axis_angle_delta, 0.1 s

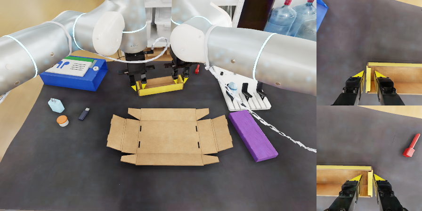R 815 -55 25, -1 2 -100, 22 -97 -2, 26. L 781 114 27, 0 -2 -100, 21 -98 2, 23. Camera 173 35 595, 67 0 -75, -1 -100 -1

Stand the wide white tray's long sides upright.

right position: 0.1 0.1 0.4; rotation: 0.64 -0.77 -0.03 0.2; gripper: 2.7
left position: 0.1 0.0 0.4; rotation: -0.39 -0.72 0.58 0.1; gripper: 2.4
